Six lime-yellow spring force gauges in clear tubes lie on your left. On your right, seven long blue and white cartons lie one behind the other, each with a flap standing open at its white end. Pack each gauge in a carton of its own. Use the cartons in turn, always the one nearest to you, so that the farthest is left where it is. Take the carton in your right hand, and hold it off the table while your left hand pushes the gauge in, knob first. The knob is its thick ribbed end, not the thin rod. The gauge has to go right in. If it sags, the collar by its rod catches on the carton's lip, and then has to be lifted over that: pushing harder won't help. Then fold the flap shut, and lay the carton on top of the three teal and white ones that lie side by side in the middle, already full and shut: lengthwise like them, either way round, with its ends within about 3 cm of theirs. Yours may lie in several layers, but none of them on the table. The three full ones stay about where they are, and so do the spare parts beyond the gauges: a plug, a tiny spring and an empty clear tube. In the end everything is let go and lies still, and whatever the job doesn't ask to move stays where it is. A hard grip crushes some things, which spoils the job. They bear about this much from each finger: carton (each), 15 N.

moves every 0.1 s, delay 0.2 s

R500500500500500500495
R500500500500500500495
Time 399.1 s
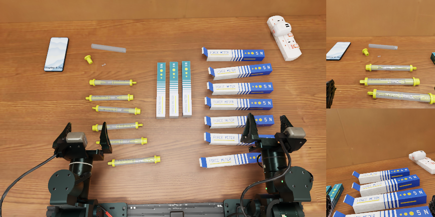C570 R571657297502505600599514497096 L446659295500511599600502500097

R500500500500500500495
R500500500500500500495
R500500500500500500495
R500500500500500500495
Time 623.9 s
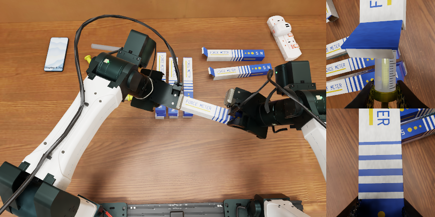C570 R549656296451586516532500595032 L501656310546588509468526409021

L505506499496501496523
L500506500494502491511
L495507500491503486500
L492508501489504482500
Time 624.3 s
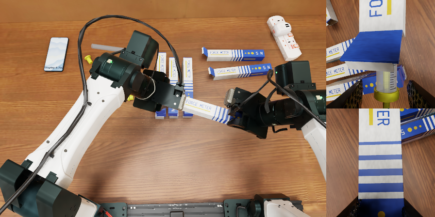C570 R549656296451586516532500595032 L502656309548588508469525408043

L491509501489505480500
L495508498489507479500
L496507496490507478500
L497505496490507477500
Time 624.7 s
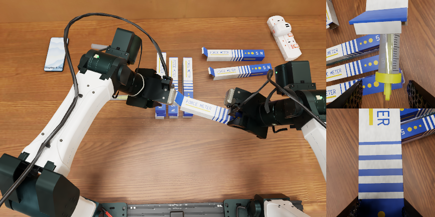C570 R549656296452586516532500595032 L498657312561580501473522406043

L496504496490506476500
L496503498491505475495
L496502498491505475495
L496501499492504475500
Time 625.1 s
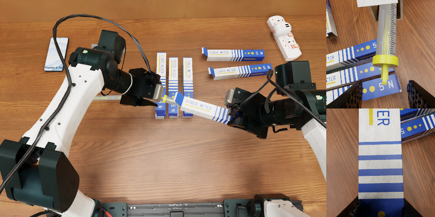C570 R549656296452586516532500595032 L495659311576565490473517405040

L496499501494503475500
L498496503497502479500
L500495504499502482500
L501495505500502483500
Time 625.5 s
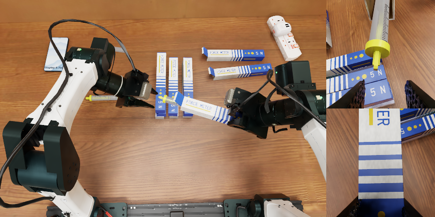C570 R549656296452586516532500595032 L493660310585551483474512404039

L503495507503502486500
L505495508506501489500
L507494507506501492500
L507494506505501493500
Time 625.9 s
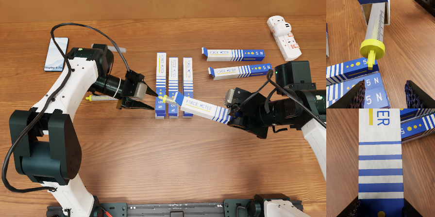C570 R549656296452586516532500595032 L494660309588542480472513405039

L505495504503501494500
L505495504503501494500
L504495505503501495500
L504496505502500495500
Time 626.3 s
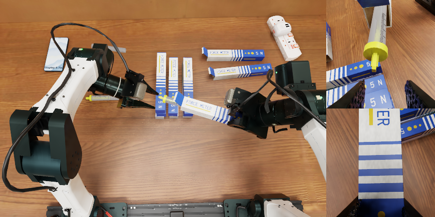C570 R549656296452586516532500595032 L494660310589542480472516405039

L504496505502500495500
L504496504502500495500
L503497504502500496500
L502498503501500497500
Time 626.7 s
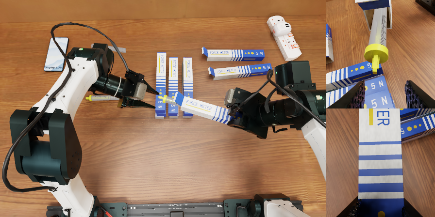C570 R549656296452586516532500595032 L495659310590540481472517406039

L501499502
hold
hold
hold
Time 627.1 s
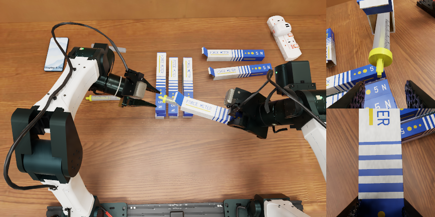C570 R549656296452586516532500595032 L496659311591538481472518406039

hold
L502498500500500499484
L504496500500500497484
L506494500501500496492
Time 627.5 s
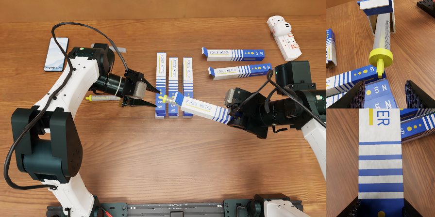C570 R549656296452586516532500595032 L496658311591537481472519406027

L507493499501500495500
L505494499500500496500
L503496497499500497491
L502498497499500498491
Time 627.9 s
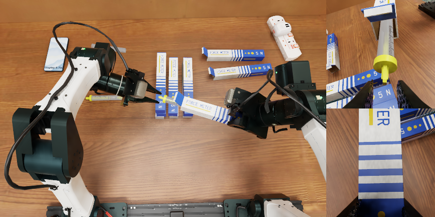C570 R549656296452586516532500595032 L497657311592534481473522406021

L502499498500500499488
L502500497499500500492
L502500496
L501500496
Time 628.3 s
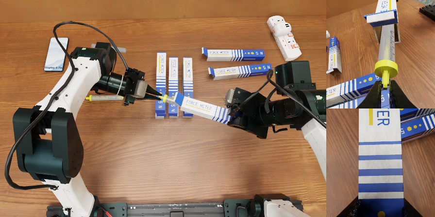C570 R549656296452586516532500595032 L498657311593533481473523406007

L504499495499501500500
L506499494499502499500
L507498494
L507498495500502498500
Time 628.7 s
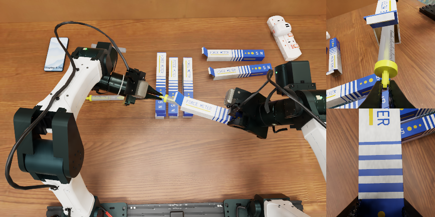C570 R549656296452586516532500595032 L499657311593532480472523407007

L508497495
L508497495500502498500
L508497494
L508497494499502498500
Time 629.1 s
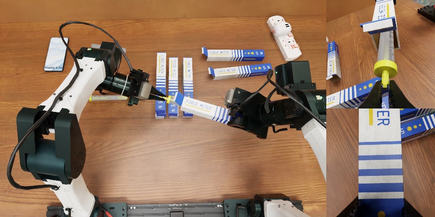C570 R549656296452586516532500595032 L502656310592532479470526408007

L508497494498501498500
L508497494496501498500
L508497494494500499500
L507497494493500500500
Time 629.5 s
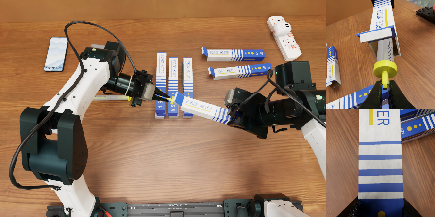C570 R549656296452586516532500595032 L504656309592530477468527409007

L508497494491499500500
L508497495491499500500
L508497495491499500500
L508497494490499500500
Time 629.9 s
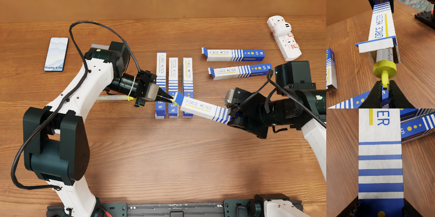C570 R549656296452586516532500595032 L507655308592530475468523408007

L508498495490499501500
L508498495490499501500
L507497497493499500500
L506497500495499499500
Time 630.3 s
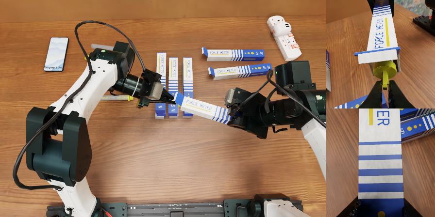C570 R549656296452586516532500595032 L509655307592529473467517407007

L505497501497499498500
L506496501498499498500
L507497499494499499500
L508497496491499501500
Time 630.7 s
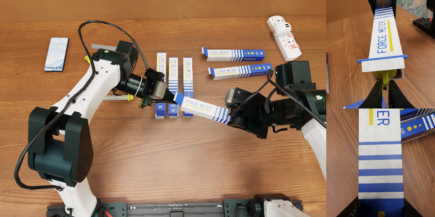C570 R549656296452586517533500595032 L511655308592528473467517407007

L507498495489499501500
L507498494489498502500
L507498494489498502500
L506498493488498503500
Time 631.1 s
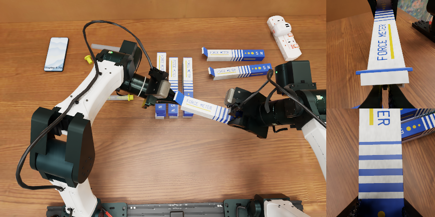C570 R549656296452586517532500595032 L513655307592528472467512406007

L505499493488498503500
L506499493488499503500
L506499493489499502500
L504498495492499502507
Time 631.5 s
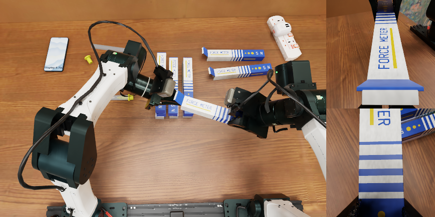C570 R549656296452586517532499595032 L516655306591528470468503405007

L501499496494499501507
L501499497495499501505
L500499497496499500500
L500499497496499500500
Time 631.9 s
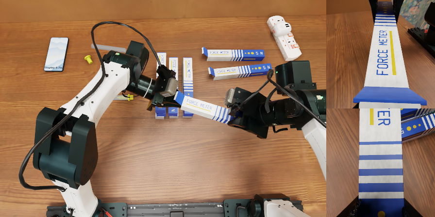C570 R549656296452586517533500594032 L517655305591528469468499405013

L500499497497500500500
L500499497
L500499497
L501499498
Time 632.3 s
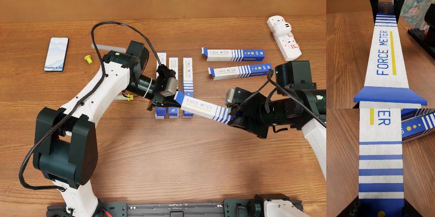C570 R549656296452586517533500594032 L517654305591527469469497405013

L500499498
L500499498
hold
hold
hold
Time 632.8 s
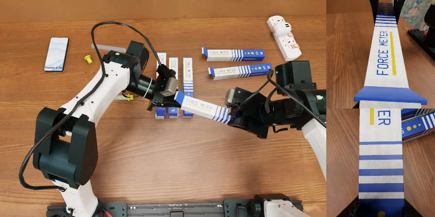C570 R549656296452586517533500595032 L517654305591527469469497405013

hold
L499501501507502498500
L498501503514503496500
L492501506517503495500
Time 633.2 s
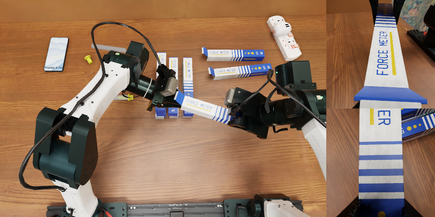C570 R549656296452586516532500595032 L517654305591527469468498405013

L487501507518502495500
L483501509519502495500
L479502512519500496500
L468505516518497499500
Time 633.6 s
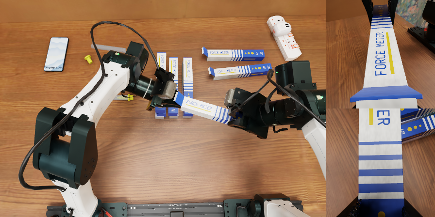C570 R549656296452586516532500595032 L515654304591526468465510407013

L460508518515495502500
L465508515512496503500
L474501511510497509493
L481494507508498515493
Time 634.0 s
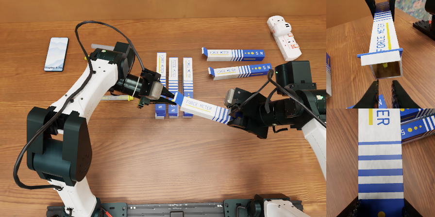C570 R549656296452586516531500595032 L506654308593526475470521407013

L482485508506497520500
L480477509506495522500
L489460503504494523500
L498447496500492524500
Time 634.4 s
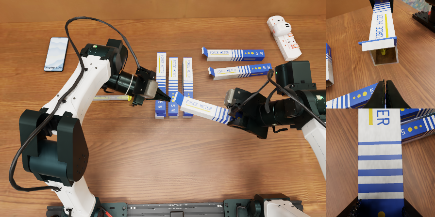C570 R549656295452586516532500595032 L504651308590537476467518407003

L512451496501492523500
L524462497503493520500
L523487498501493516500
L516504501500493512500
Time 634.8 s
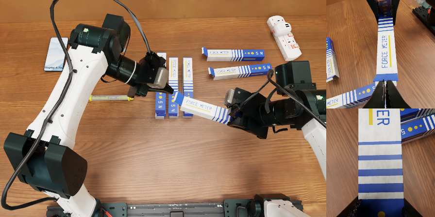C570 R549656295452586516532500595032 L509634306582553479467514407003

L510510504501494509500
L505510503501495508500
L503510501501497506500
L501509502502497505500
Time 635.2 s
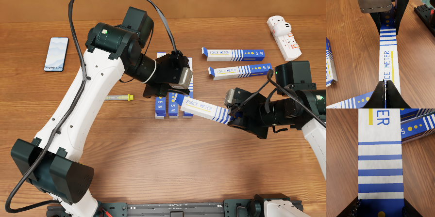C570 R549656295452586516532500595032 L517636305579558479468509406003

L500509502502498504500
L499508503503499503500
L500508503503499503500
L500508503503499502500
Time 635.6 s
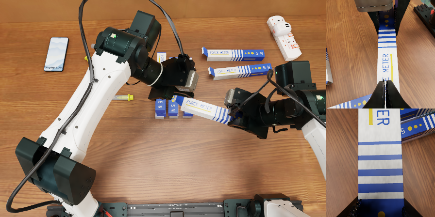C570 R549656295452586516532500595032 L519638304578558478468508406003

L499507503503499503500
L497505503503499503500
L496503504503498503500
L496503505503498503500
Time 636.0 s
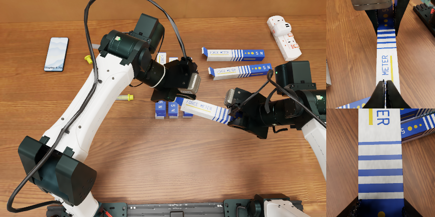C570 R549656295452586516532500595032 L520639304578558477467508406003

L496503505503498502500
L496503505503498502500
L495502503502498503500
L496500502502499502500
L497498502
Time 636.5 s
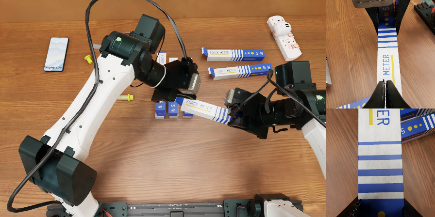C570 R549656295452586516532500595032 L520641304578559478467508406003

L498497501
L499497500
L499497500
L499498500
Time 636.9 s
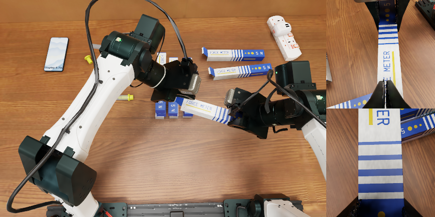C570 R549656295452586516532500595032 L520641304577560479468509406003

hold
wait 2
L492503502
L485507503500500501500
L482510505
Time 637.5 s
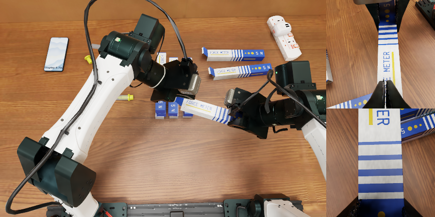C570 R549656295452586516532500595032 L519640305577560479467510406003

L483512505501500501500
L485513505
L485513504502501500500
L486514503
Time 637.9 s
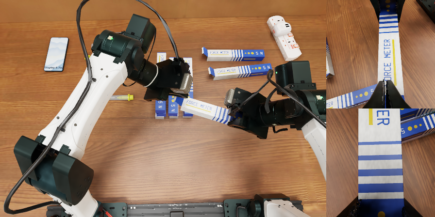C570 R549656295452586516532500595032 L514643306577561480468510406003

L486515502500500501500
L490514504501500500500
L492514507502500500500
L495517506
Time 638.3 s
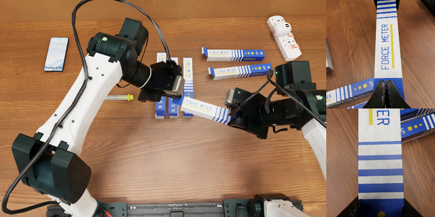C570 R549656295452586516532500595032 L510647307577561481468511406003

L496519505501499500500
L502521499498499501500
L506520495496499501500
L509515493495499501500
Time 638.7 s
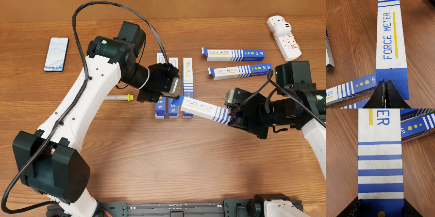C570 R549656295452586516532500595032 L510652308577561482468513406003

L510511492494499501500
L512507492495500501500
L513506492495500501500
L510506493497500501500
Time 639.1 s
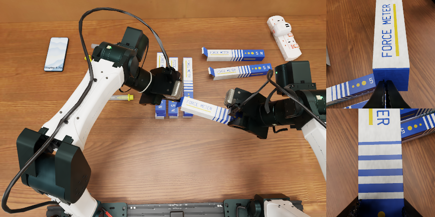C570 R549656295452586516532500595032 L512654307577561481468511406003

L507506494498501500500
L497505499500501499500
L491504503503502499500
L488504504504502499500
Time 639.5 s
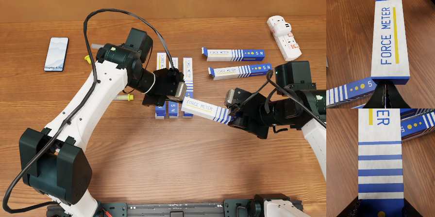C570 R549656295453587516532500595032 L513654307577561481468510406003

L482495504502500499500
L477486502499499500500
L484485503
L494486507504500498500
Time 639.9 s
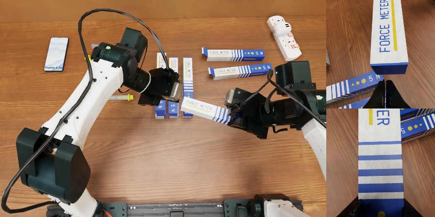C570 R549656295452586516532500595032 L507653307576562480468509406003

L500492505504501498500
L500495503
L500495503
L500495503
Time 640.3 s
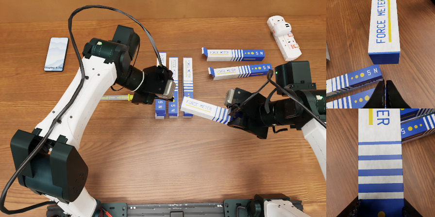C570 R549656295452586516532500595032 L506652308576562481467511406002

L500496503
L500497502
L500498501
hold
